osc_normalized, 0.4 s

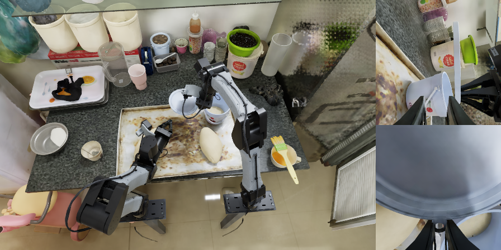R 395 -59 165, 9 18 -98, 95 -30 3, 12. L 318 89 159, 90 -41 -12, -1 -31 95, 21. Camera -177 33 964, 51 -3 -86, -7 -100 -1

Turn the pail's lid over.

[0.000, 0.000, 0.002, 0.002, 0.004, -0.006, 1.00, 0.001, 0.002, 0.000, 0.004, 0.009, 0.003, 0.54]
